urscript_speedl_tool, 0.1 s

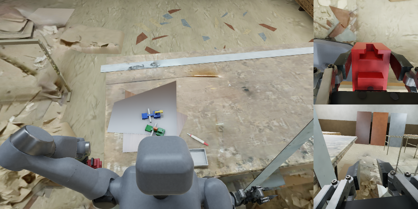R 689 1064 149, 99 0 14, 14 -18 -97, 34. L -413 1116 305, -15 99 -2, -15 0 99, 60. Camera 1141, 2 82 57, 100 -2 0

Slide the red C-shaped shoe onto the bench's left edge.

speedl(in_tool([0.000, 0.000, 0.000, 0.00, 0.00, 0.00]), a=5) # right
rq_move(156) # right
speedl(in_tool([-0.007, -0.002, 0.030, 0.00, 0.00, 0.00]), a=5) # left
rq_move(200) # left
